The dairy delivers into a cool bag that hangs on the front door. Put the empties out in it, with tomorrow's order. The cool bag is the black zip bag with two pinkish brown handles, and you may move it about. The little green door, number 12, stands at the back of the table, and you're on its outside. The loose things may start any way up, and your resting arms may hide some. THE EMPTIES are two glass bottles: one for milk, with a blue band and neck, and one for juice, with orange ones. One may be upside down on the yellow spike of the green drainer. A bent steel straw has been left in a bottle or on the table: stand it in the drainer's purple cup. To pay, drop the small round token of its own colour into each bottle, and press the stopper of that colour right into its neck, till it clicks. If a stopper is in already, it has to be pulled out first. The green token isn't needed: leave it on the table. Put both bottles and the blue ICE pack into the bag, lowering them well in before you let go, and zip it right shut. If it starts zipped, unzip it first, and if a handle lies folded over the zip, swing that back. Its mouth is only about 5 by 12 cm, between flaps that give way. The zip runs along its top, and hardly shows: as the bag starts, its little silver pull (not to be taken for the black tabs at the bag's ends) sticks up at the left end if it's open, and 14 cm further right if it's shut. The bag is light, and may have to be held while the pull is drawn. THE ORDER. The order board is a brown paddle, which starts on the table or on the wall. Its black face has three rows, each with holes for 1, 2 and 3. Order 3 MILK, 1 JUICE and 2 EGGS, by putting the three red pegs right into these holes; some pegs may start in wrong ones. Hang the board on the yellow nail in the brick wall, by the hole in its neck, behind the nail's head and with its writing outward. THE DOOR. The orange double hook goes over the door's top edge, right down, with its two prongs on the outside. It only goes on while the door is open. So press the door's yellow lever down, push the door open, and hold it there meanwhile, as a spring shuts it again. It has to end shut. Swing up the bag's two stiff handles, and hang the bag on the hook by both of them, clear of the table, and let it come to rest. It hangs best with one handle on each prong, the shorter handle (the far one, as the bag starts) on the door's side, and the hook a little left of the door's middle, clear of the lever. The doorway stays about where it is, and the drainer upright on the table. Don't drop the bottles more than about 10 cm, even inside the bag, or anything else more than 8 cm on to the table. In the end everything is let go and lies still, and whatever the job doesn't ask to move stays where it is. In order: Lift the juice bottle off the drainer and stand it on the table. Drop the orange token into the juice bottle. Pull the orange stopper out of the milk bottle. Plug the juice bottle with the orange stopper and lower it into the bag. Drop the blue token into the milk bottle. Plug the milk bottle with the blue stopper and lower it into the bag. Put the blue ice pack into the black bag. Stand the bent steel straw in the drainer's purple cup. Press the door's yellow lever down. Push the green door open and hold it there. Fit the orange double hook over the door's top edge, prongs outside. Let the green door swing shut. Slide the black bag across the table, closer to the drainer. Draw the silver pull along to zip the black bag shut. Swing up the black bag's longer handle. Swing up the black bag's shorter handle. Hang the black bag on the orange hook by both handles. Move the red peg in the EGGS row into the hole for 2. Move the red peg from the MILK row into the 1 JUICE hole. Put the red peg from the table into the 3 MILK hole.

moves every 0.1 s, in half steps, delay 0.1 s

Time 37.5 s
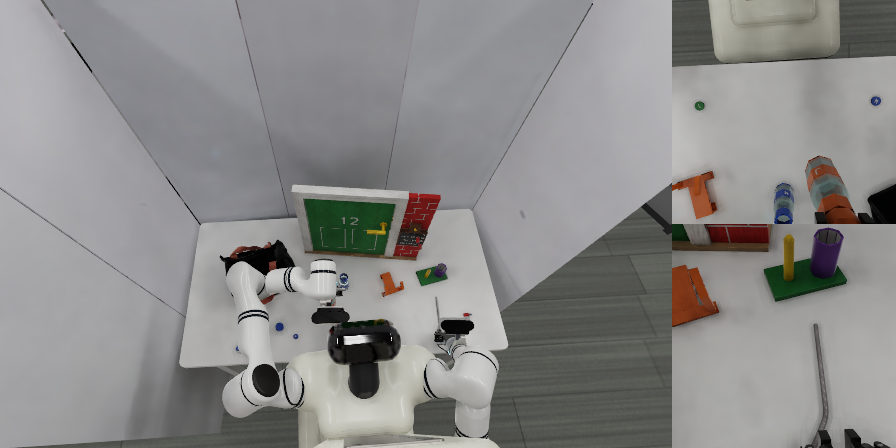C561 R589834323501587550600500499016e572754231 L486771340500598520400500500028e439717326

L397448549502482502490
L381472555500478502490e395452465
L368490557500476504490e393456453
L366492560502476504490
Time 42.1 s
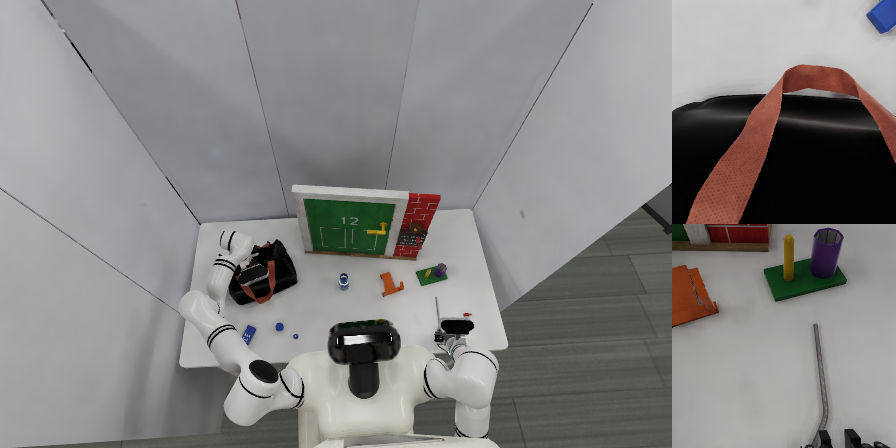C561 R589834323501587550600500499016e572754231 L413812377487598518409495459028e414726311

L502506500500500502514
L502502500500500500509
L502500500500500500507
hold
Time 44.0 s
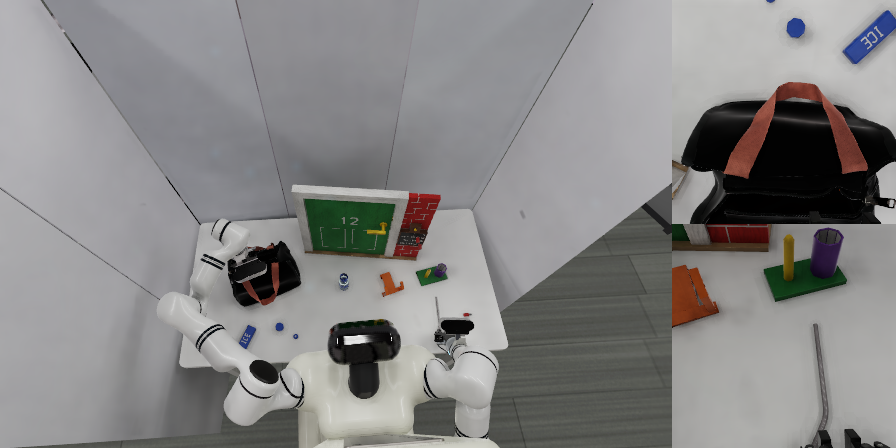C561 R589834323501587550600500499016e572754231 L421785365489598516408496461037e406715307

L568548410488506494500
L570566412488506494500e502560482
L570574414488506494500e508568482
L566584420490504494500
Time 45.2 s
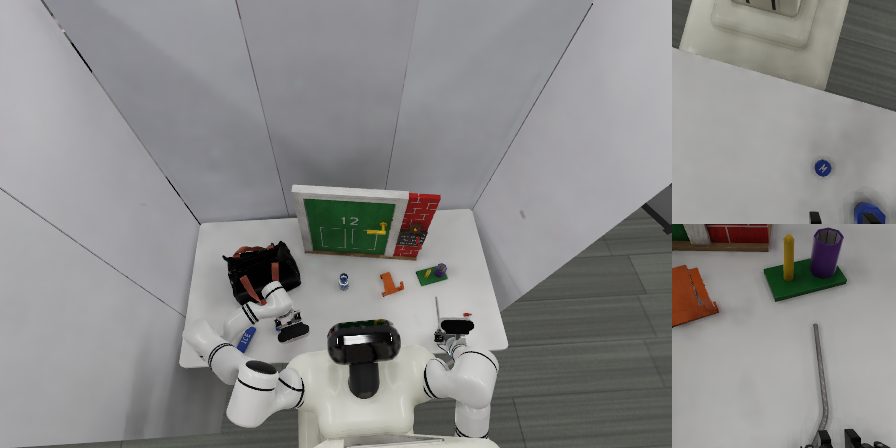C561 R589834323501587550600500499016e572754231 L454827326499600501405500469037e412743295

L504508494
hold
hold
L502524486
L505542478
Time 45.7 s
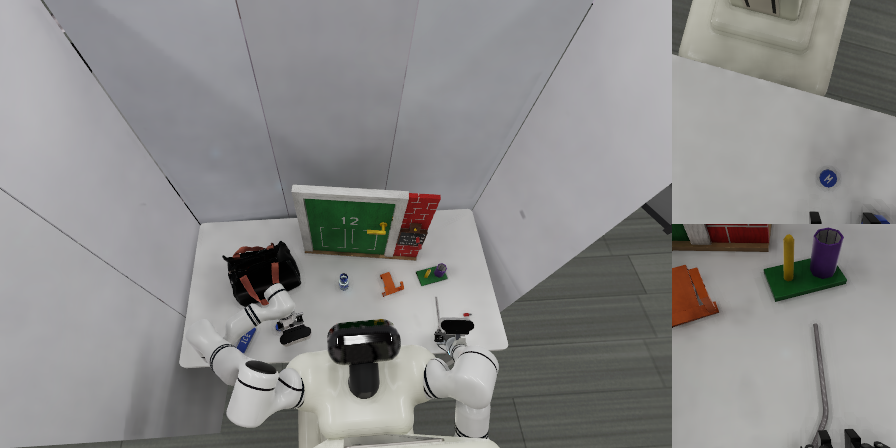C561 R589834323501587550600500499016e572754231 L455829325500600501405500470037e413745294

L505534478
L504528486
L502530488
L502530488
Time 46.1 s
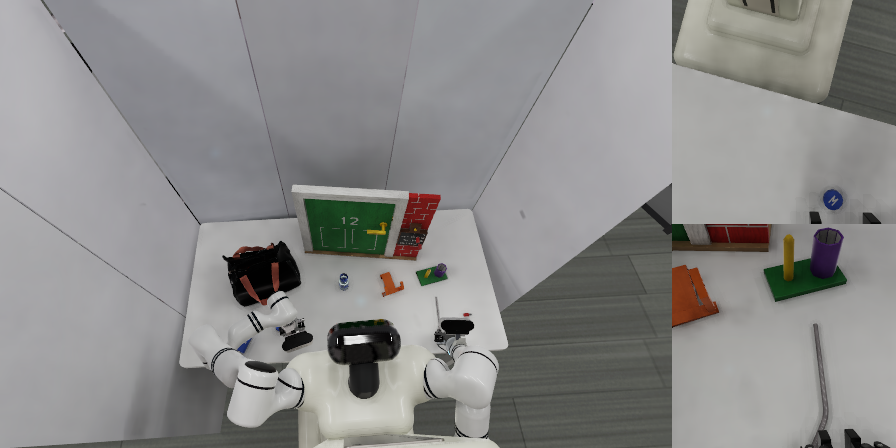C561 R589834323501587550600500499016e572754231 L456836322500600500405500469037e414748291

L502524490
L502514494
L500512496
L500514498
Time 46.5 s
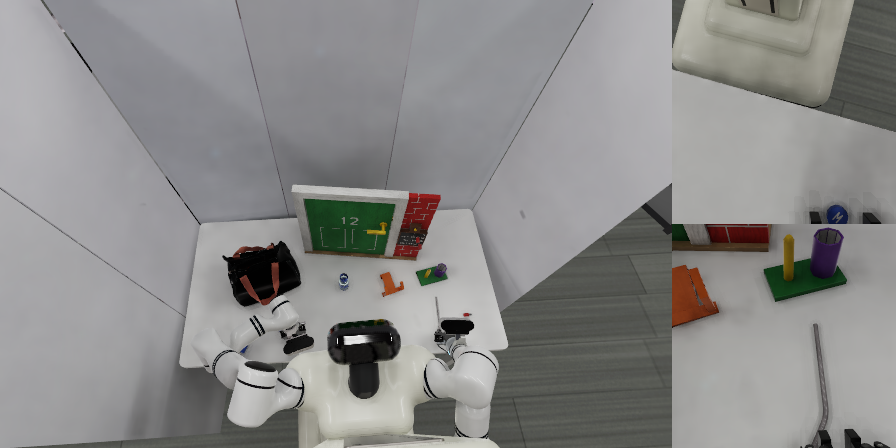C561 R589834323501587550600500499016e572754231 L456839321500600501405500469037e415750289

L500514496
L500514498
L498514498
L498512498
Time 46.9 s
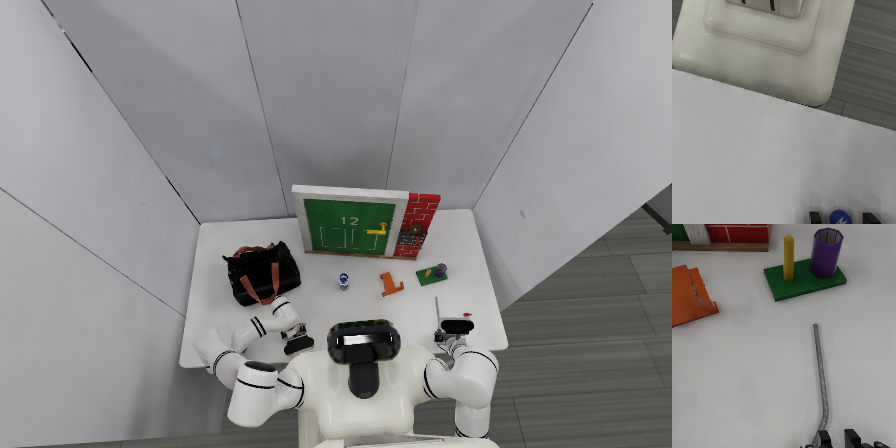C561 R589834323501587550600500499016e572754231 L456842321500600500405500469037e415750289

L500506498500500500464
L500502498500500500464
L500502498500500500477
L500502498500500500484
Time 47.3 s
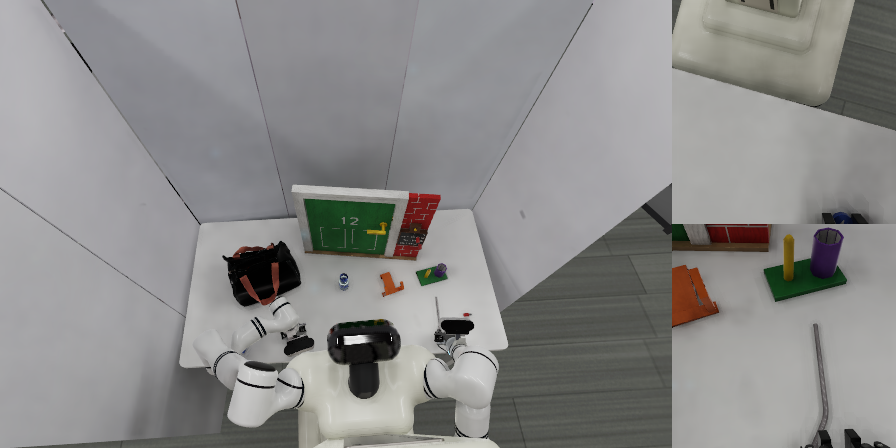C561 R589834323501587550600500499016e572754231 L456843321500600501405500469017e415750289

L500502498500500500484
L500500498500500500484
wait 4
L508466508
L516432518502502498490
L542424561508508498490
L564436586510512498490
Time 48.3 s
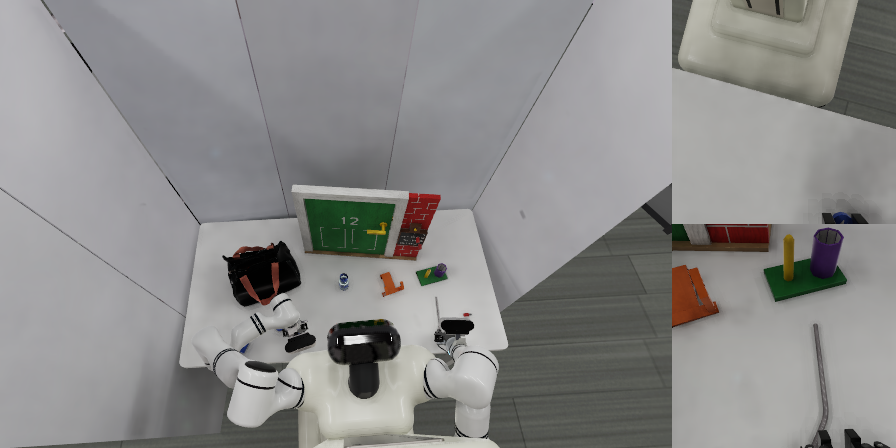C561 R589834323501587550600500499016e572754231 L460833325500600501404501471017e418748295

L585438600512514496490
L585438598512512496490
L587436598512512496490
L587438596512514496490
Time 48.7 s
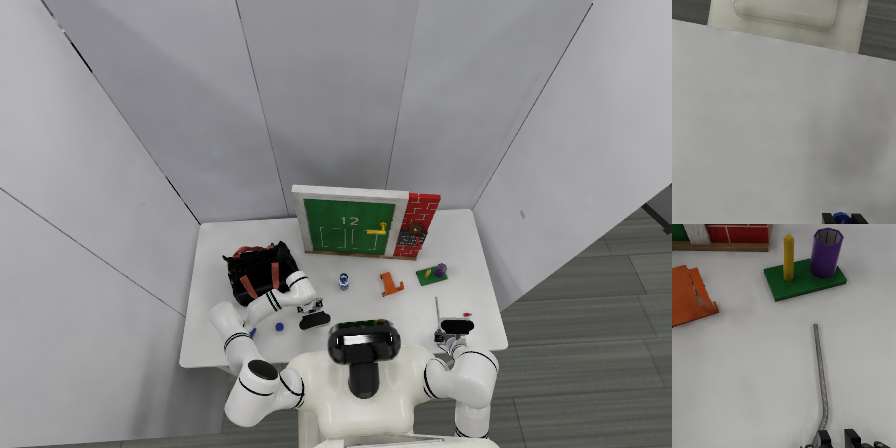C561 R589834323501587550600500499016e572754231 L476821345503600509402505479017e429743310

L587438596512514496490
L586438594510512494490
L578444582510510494490
L568450572510508496490
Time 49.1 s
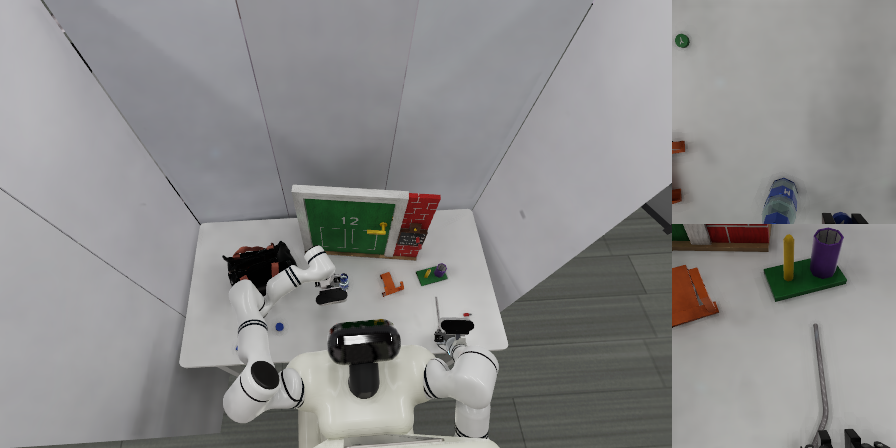C561 R589834323501587550600500499016e572754231 L491810363507599516401509487017e442735320

L553462553506508498490
L543470541506506498490
L523484521
L512492506
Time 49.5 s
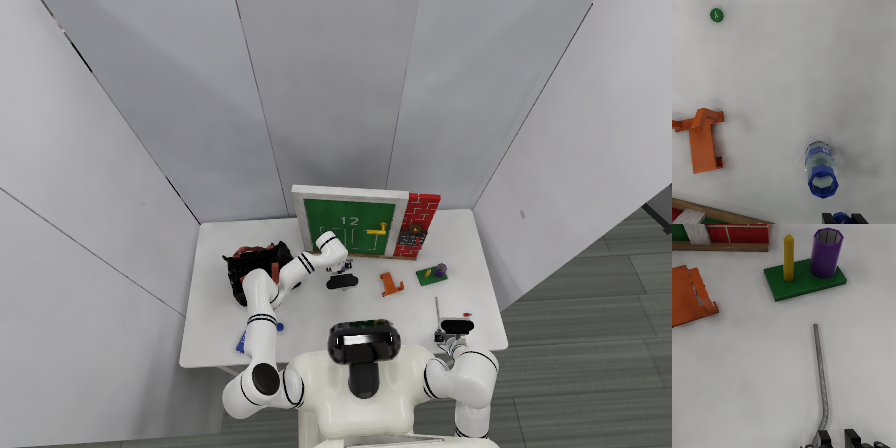C561 R589834323501587550600500499016e572754231 L499805371508598519401510491017e450730324

hold
hold
hold
hold
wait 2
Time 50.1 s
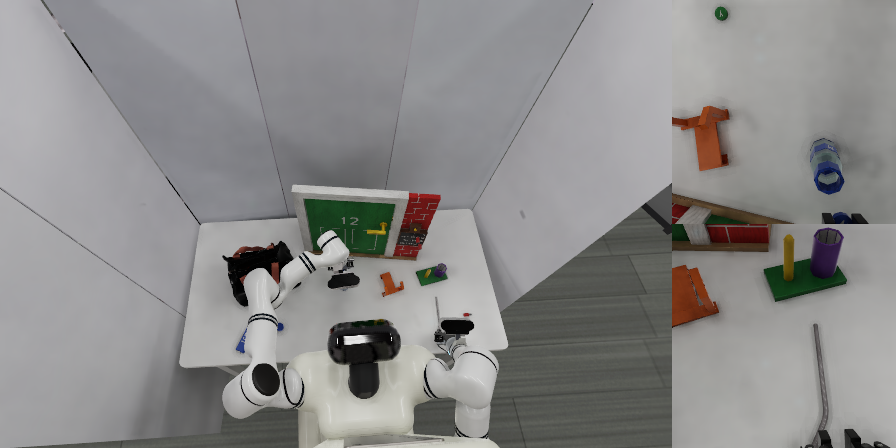C561 R589834323501587550600500499016e572754231 L500804371509598519401510491017e450730324

hold
L502520494
L504536490
L504534490
L504528494
L502526494
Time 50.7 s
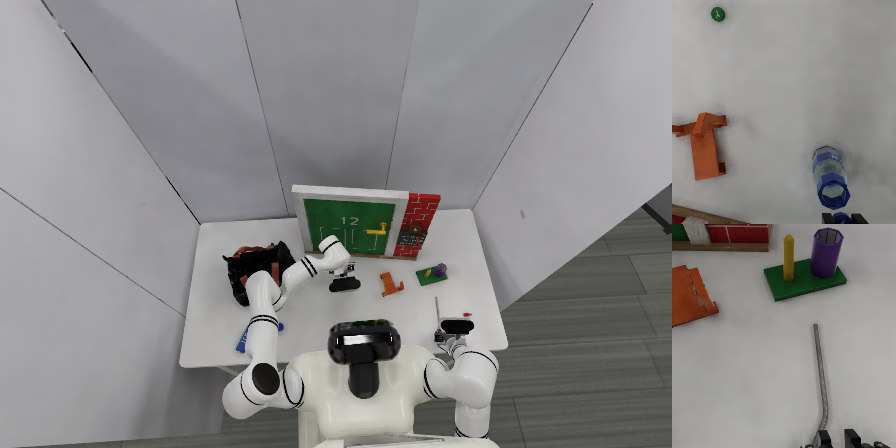C561 R589834323501587550600500499016e572754231 L501810370509598519401511491017e451732323

L500526494
L500520496
L500514496
L500512498
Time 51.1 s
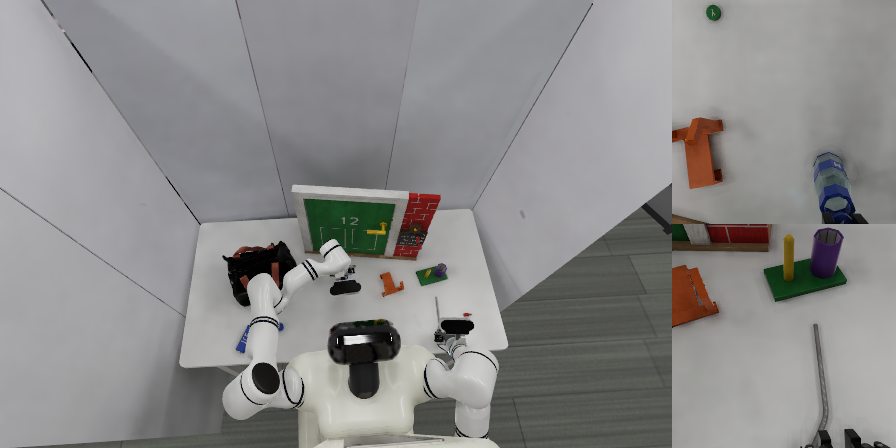C561 R589834323501587550600500499016e572754231 L501814369509598519401510491017e451734322

L500514500
L500516500
L500514498
L498512498
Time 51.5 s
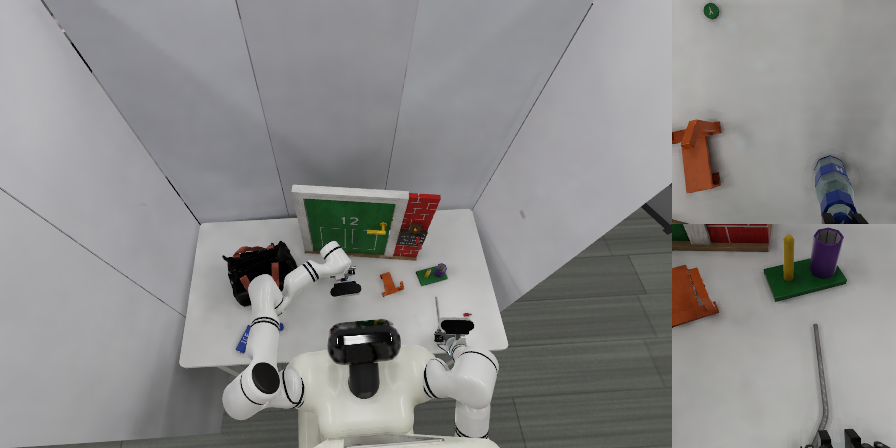C561 R589834323501587550600500499016e572754231 L501816369509598519401511491017e452735322

L498508500500500500514e496492504
L498504500500500500512e498490504
L498498504500500500510
hold
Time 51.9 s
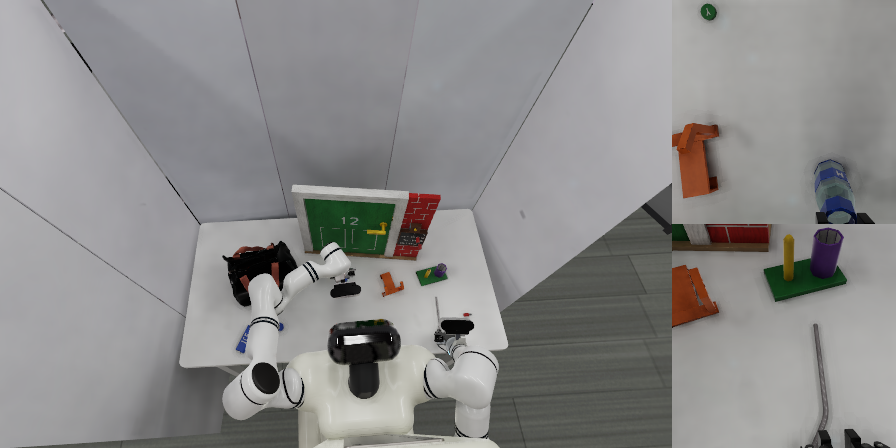C561 R589834323501587550600500499016e572754231 L501817369509598519401510491028e451735322

hold
hold
hold
hold
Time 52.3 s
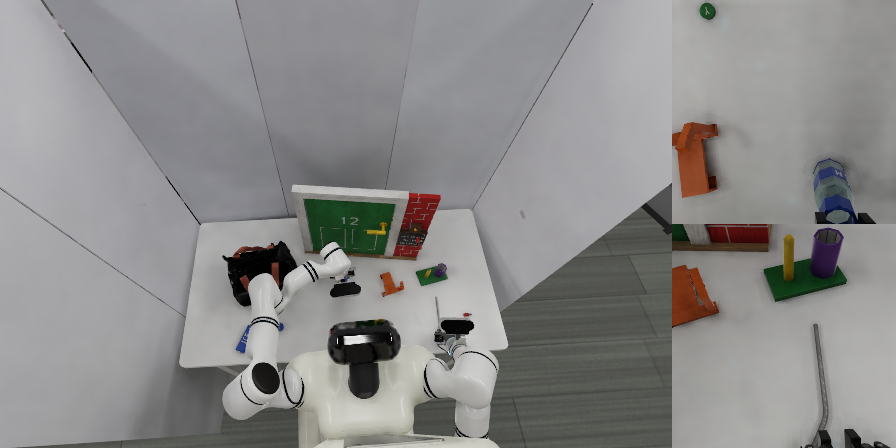C561 R589834323501587550600500499016e572754231 L501817369509598519401510491028e451734322

hold
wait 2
L486474492500506500516
L472446481502510502516
L429472460502518504511
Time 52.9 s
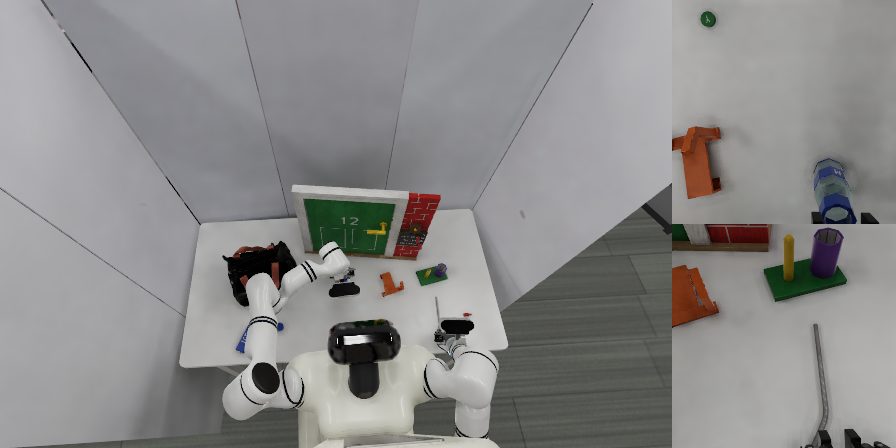C561 R589834323501587550600500499016e572754231 L499812367509598519401510496042e445734321

L398510439502530506500
L374534427500530508500
L378530429502530506500
L380530429502530506500
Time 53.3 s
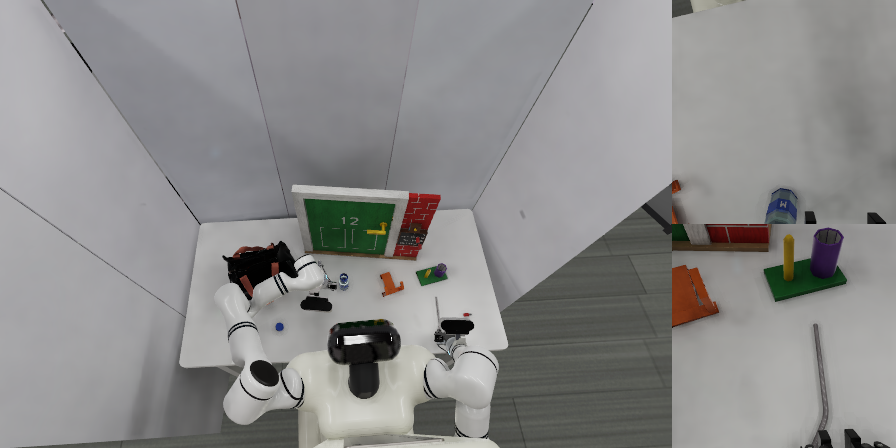C561 R589834323501587550600500499016e572754231 L479814354511598519402507521044e425735312

L380530427502530506500
L382528427502528506500
L384528427502528506500e417484394
L400526437500524506500e437482404
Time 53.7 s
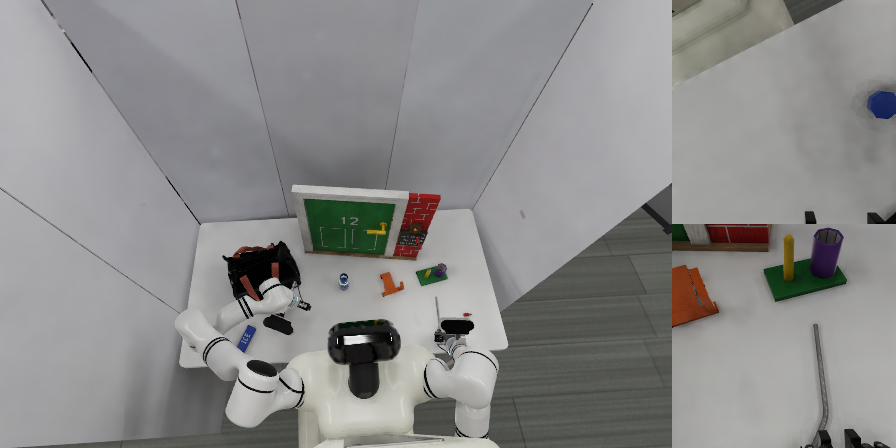C561 R589834323501587550600500499016e572754231 L457820339512597519411502545044e406733295

L413522444500518506500
L437514458502514502500
L449512465500510502500
L472508481
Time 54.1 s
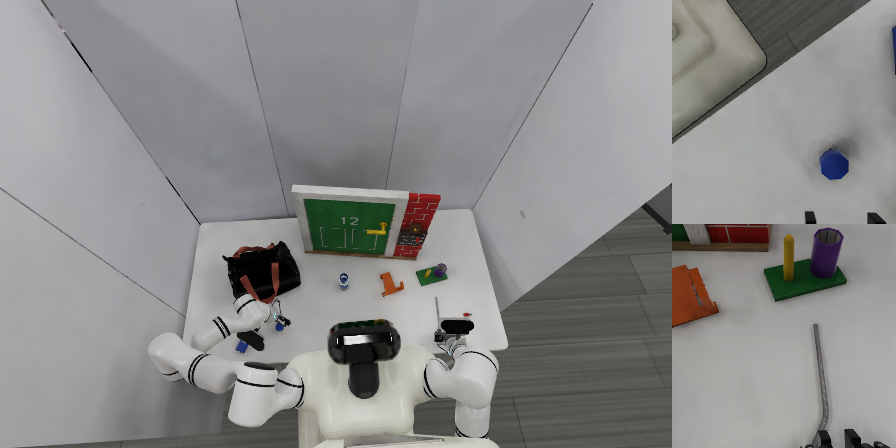C561 R589834323501587550600500499016e572754231 L444823331512598518417500556044e397730282

L490504490
hold
hold
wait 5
L496526494500496500500
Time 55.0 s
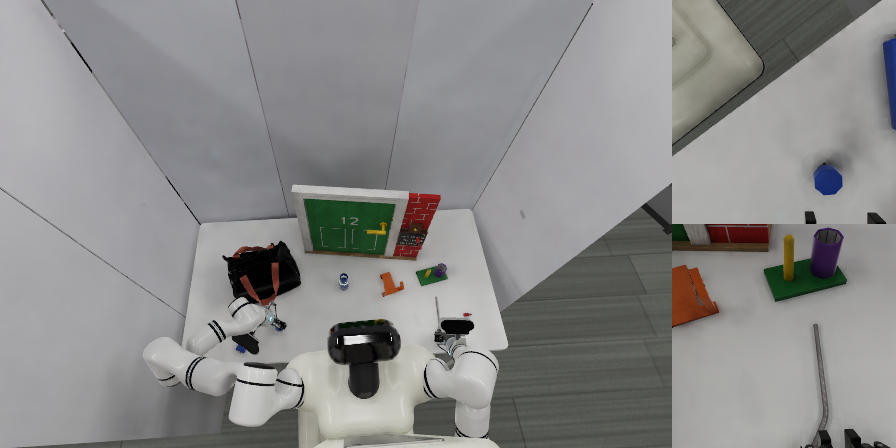C561 R589834323501587550600500499016e572754231 L443823330512598518417500556044e396729279

L492546490500494500500
L496538488
L500528494500496500500
L500530498
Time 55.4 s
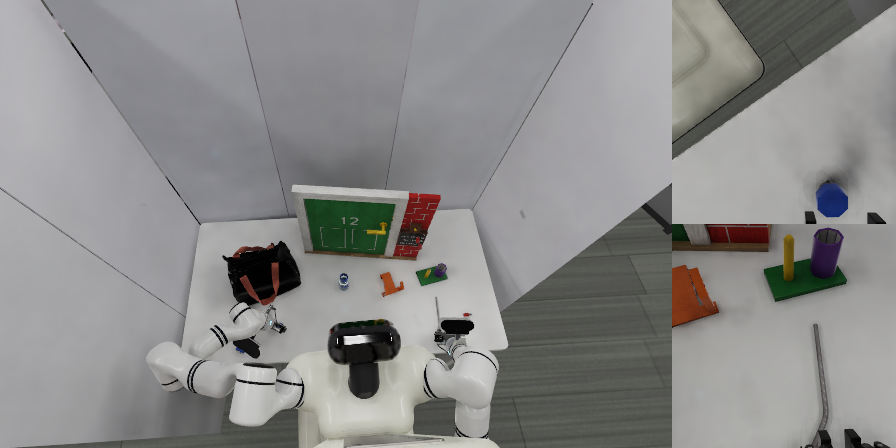C561 R589834323501587550600500499016e572754231 L441830328511598518415499553044e397733277

L500530496498496500500
L500524498
L502516500
L502512500
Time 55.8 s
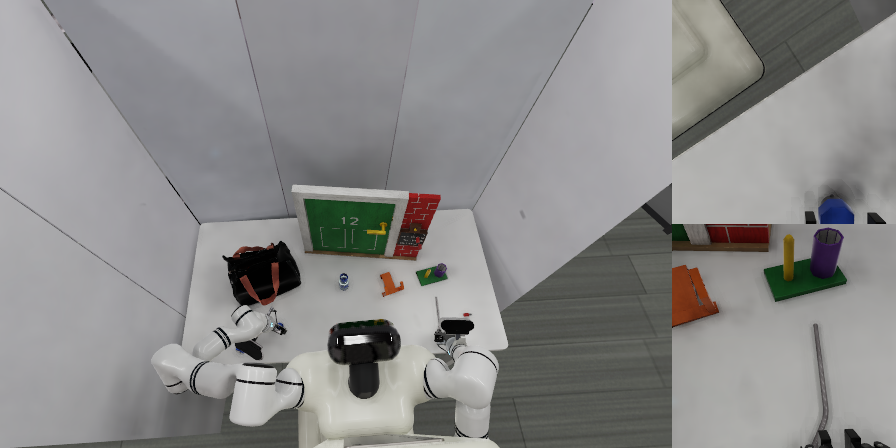C561 R589834323501587550600500499016e572754231 L441835328510598518414500552044e399736277

L502512502
L502514502
L504514504
L504512504
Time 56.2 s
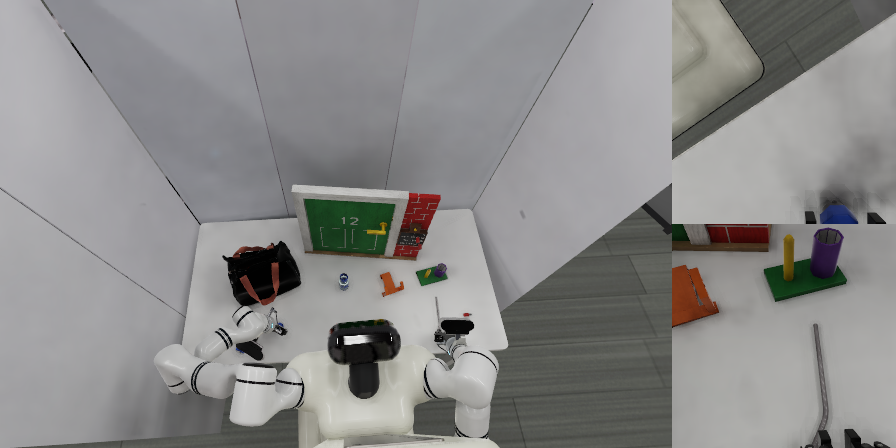C561 R589834323501587550600500499016e572754231 L441838328510598518414500551044e400737277

L504510504
L502506502502500500460
L502502502502500500460
L502500500500500500469
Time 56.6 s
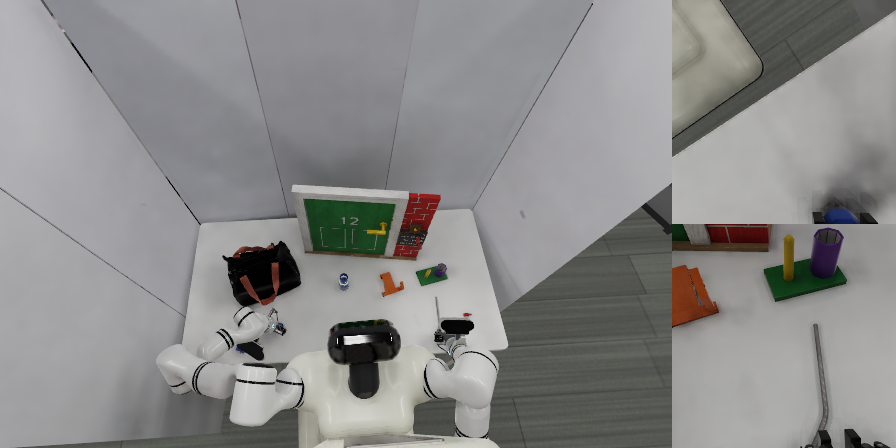C561 R589834323501587550600500499016e572754231 L441839328510598518414499551028e400738276

L502500500500500498473
L502500500500500498473
L498500502500500500473
L498500500
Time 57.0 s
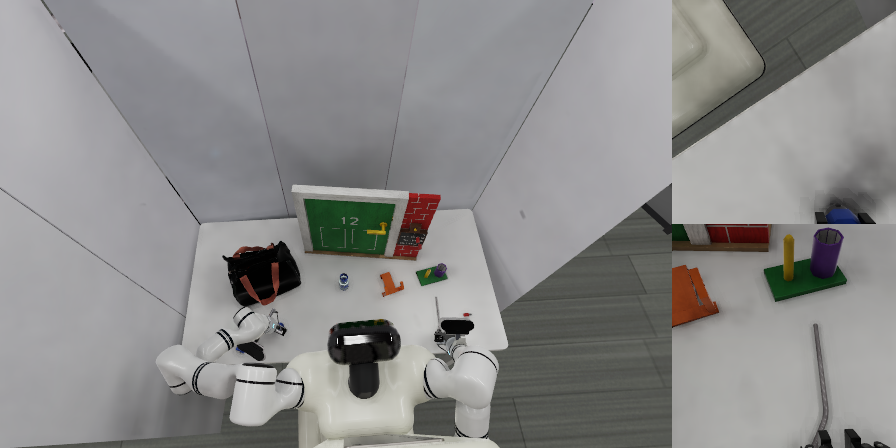C561 R589834323501587550600500499016e572754231 L442839328511598518414500552028e400737277

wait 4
L508470506
L516438512500498500490
L551432541502496500490
L578444558500494500490
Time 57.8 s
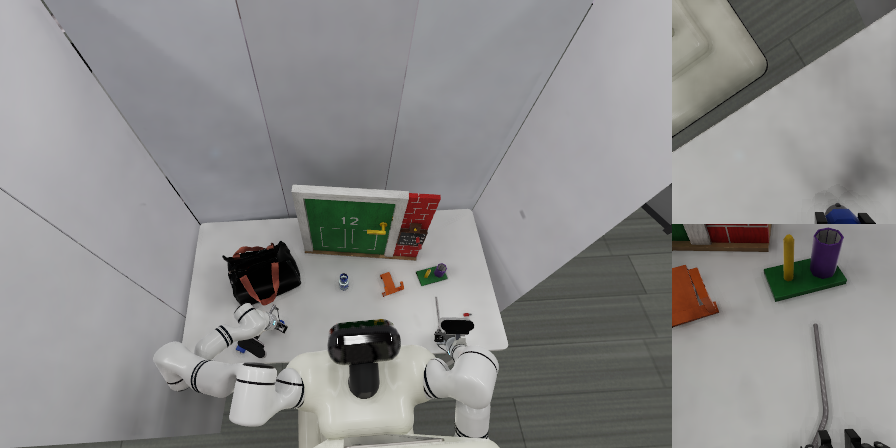C561 R589834323501587550600500499016e572754231 L444830331509598517412499548028e402736283

L606448573502496498490
L608450573502494498490
L608452571502494498490
L610450569502496498490
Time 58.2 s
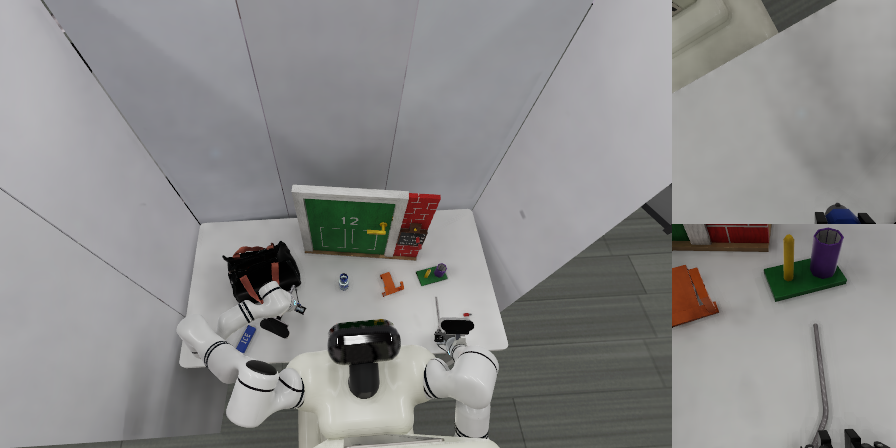C561 R589834323501587550600500499016e572754231 L464821345508598519409499542028e413738301

L610450567500496498490
L610450569500496498490e604488577
L606452565502494498490e606482567
L606454559500494498490
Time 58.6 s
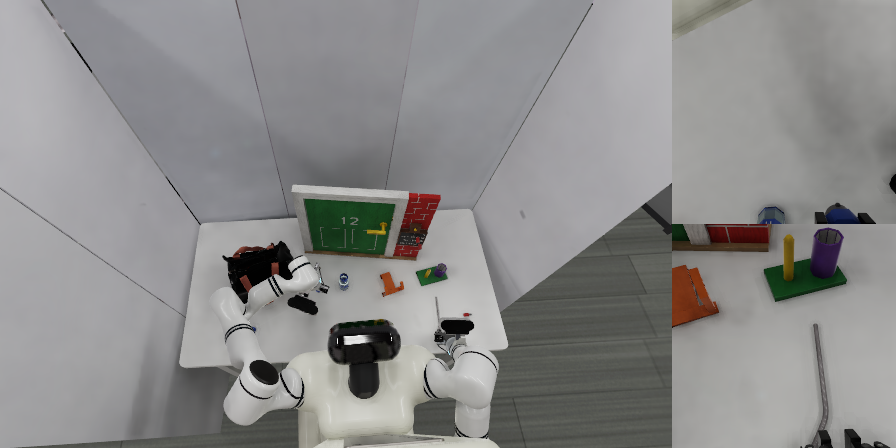C561 R589834323501587550600500499016e572754231 L484811360507598520407500536028e432735317

L591458552500496500490
L581462546
L561474532500500500490
L551478523502498498490
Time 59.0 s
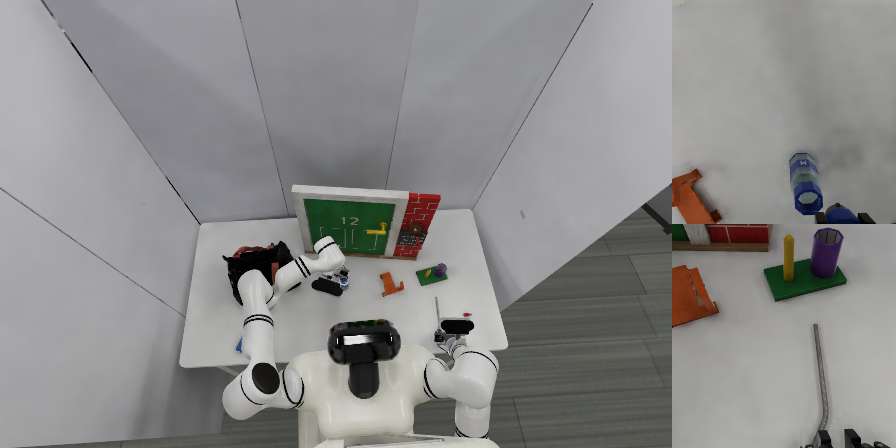C561 R589834323501587550600500499016e572754231 L498804369506598519406499533028e448729324

L530488511
L514494504
L504500500
L504500500
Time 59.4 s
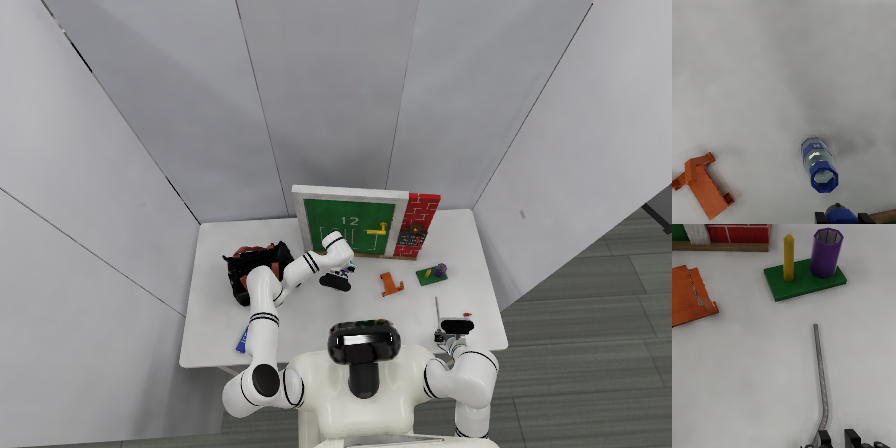C561 R589834323501587550600500499016e572754231 L501803371506598520405499533028e452728325

L504500500
L504500500
L504500500
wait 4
L498524494
L498542490
L494542488
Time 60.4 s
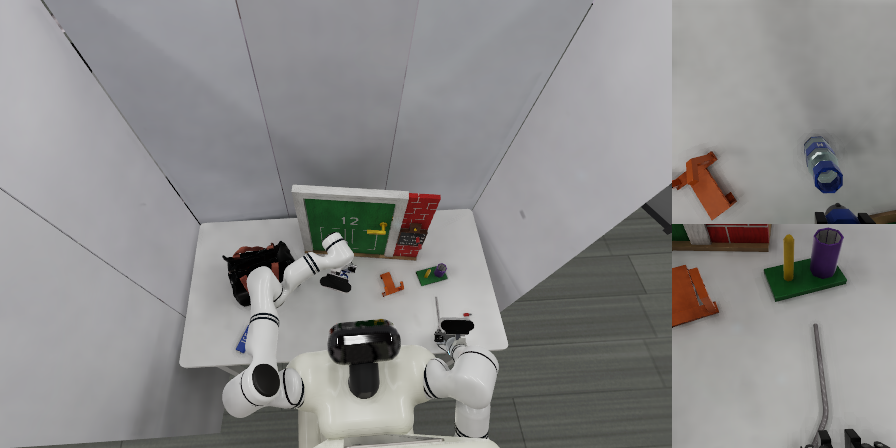C561 R589834323501587550600500499016e572754231 L501807370507598520406500533028e452729325

L496534492
L496532496
L498528496
L498520498
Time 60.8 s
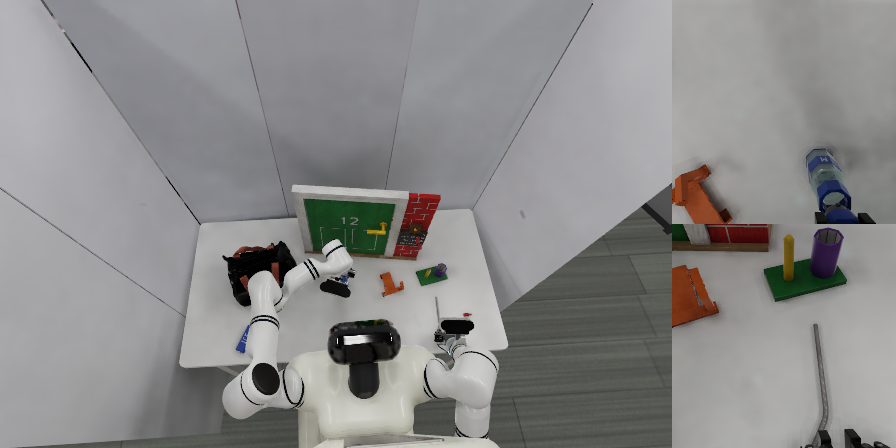C561 R589834323501587550600500499016e572754231 L501813369507598520406500533028e452733323

L496518498
L496512498
L496512498
L498512500
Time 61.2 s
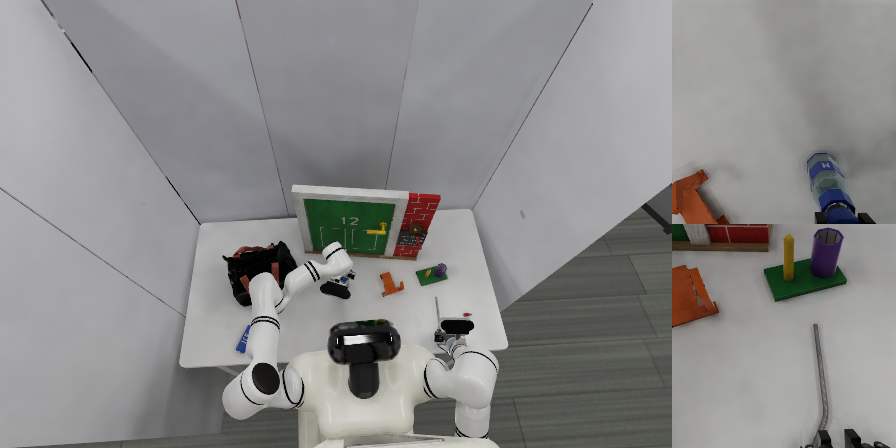C561 R589834323501587550600500499016e572754231 L502815369507598521406500533028e452734322

L496514498
L494516494
L496514498
L496514498e498494504
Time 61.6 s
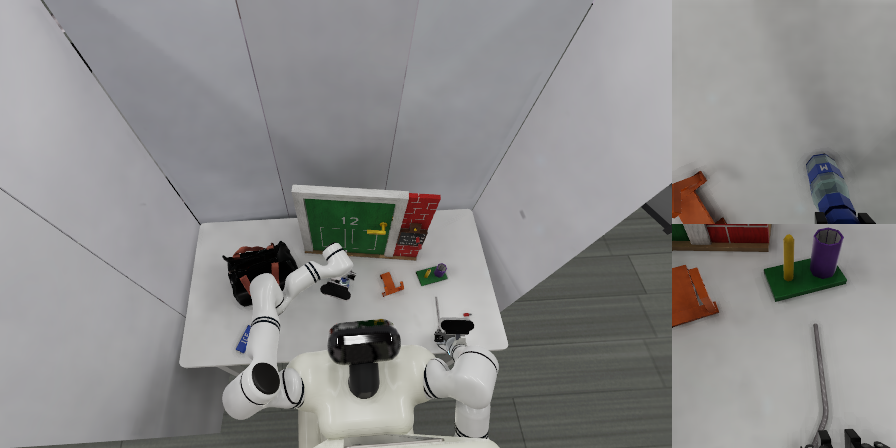C561 R589834323501587550600500499016e572754231 L501817369507598520406500533028e452734322

L496508500e498492504
L494506500
L494506498
L492506498
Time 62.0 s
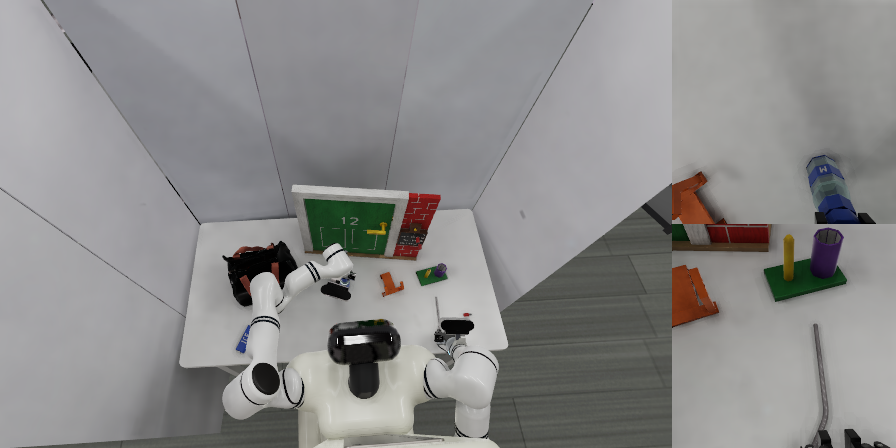C561 R589834323501587550600500499016e572754231 L502817369508598521406500533028e452732323

L492506498
L494506498
L494506498
L492506498
L492506498
L494506498
L494506498
L492506498
L492506498
L494472498
L494438498
L498404504
L494392506
L494386506
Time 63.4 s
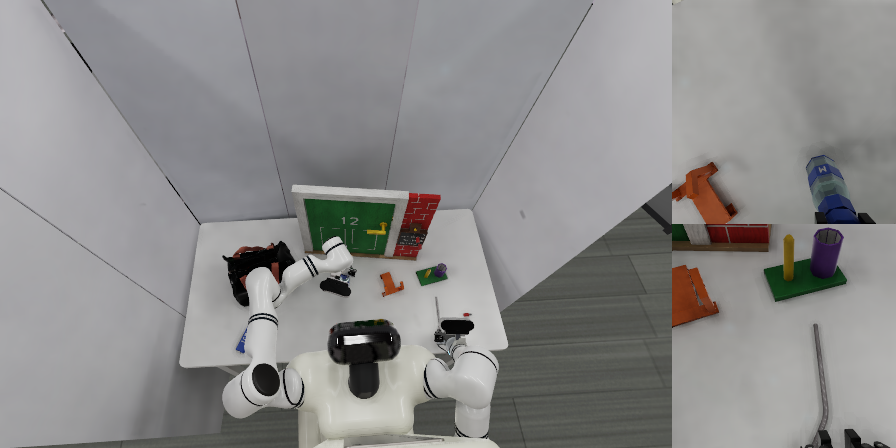C561 R589834323501587550600500499016e572754231 L501801368507598519406500533028e451726326

L496386504
L490388504500498500490
L484388506
L458398511502490502490
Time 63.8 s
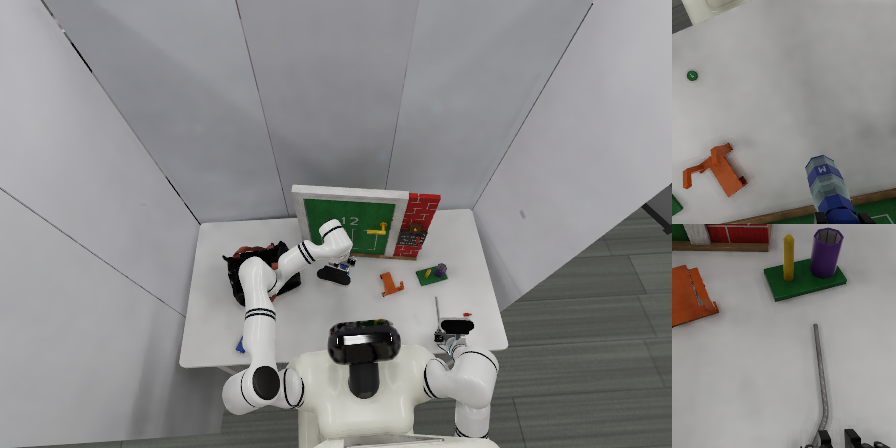C561 R589834323501587550600500499016e572754231 L500779368507598519405501532028e449714328

L436408512502482502490
L404436513502474502490
L386458515502470500490
L366484516500466502490
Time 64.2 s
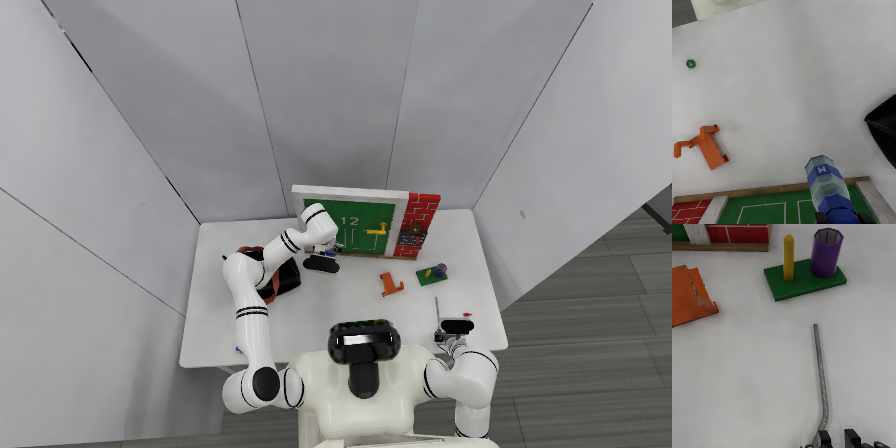C561 R589834323501587550600500499016e572754231 L484765371504598521401500517028e441706327

L361494518500464502490
L362500516500462500490
L362498514500462500490
L364500514500464502490
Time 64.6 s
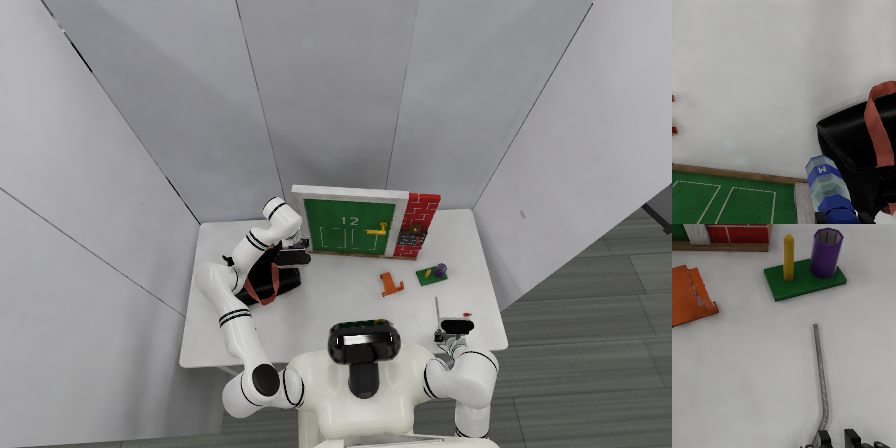C561 R589834323501587550600500499016e572754231 L457764374499598521400501491028e426706323

L368500515500464502490
L386498513500468500490
L400498511500474500490
L426498508500480500490
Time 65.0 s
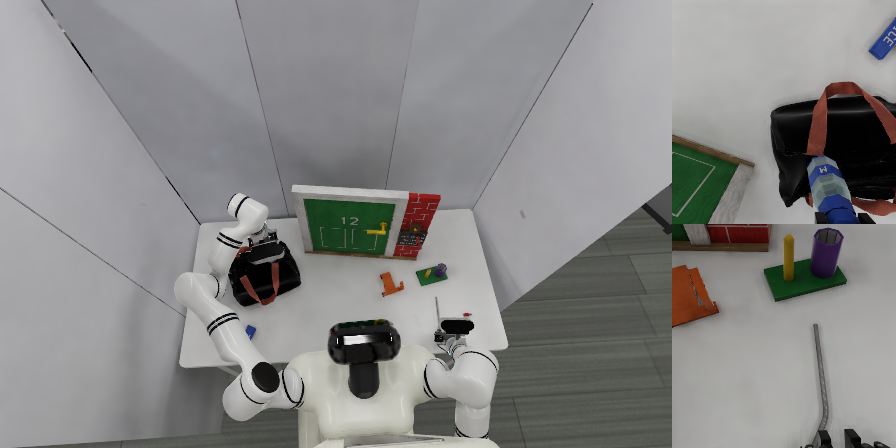C561 R589834323501587550600500499016e572754231 L434764377494598520404500471028e418705318

L442498506500484500490
L470498503502492500490
L486500500
hold
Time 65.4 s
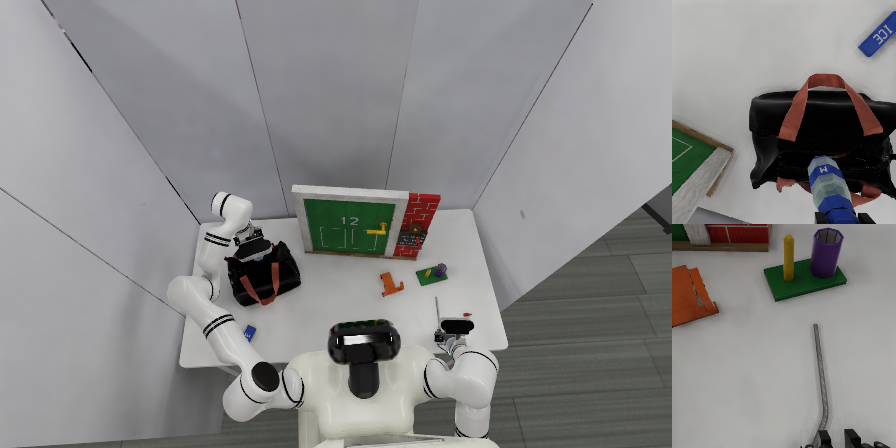C561 R589834323501587550600500499016e572754231 L427764378493598520407500464028e416704316

hold
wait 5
L496522500
L494544498
L494556496
